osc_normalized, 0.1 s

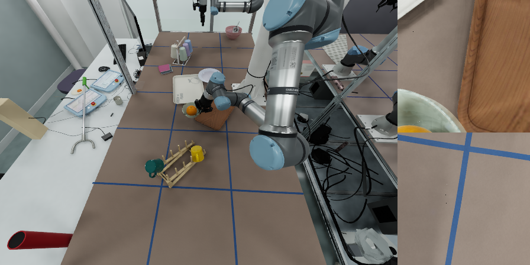R 409 -823 228, 3 -3 -100, 16 -99 4, 87. L 396 317 119, 30 -9 -95, -89 34 -32, 7. Camera 377 1048 914, 2 -57 -82, -100 -3 -1

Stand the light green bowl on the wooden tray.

[0.000, 0.000, 0.000, 0.000, 0.000, 0.000, -0.99, -0.176, -0.008, -0.036, -0.010, -0.002, -0.113, 1.00]
